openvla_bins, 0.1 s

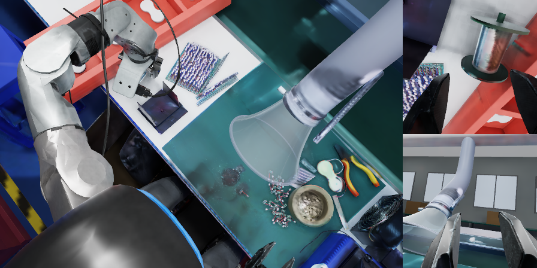R 137 208 523, 44 -80 -41, 78 56 -26, 33. L -141 -154 721, -15 12 98, -91 -41 -9, 54. Camera 739, 0 -26 -97

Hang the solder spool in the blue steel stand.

128 128 128 128 128 128 105 127 128 128 127 128 132 169
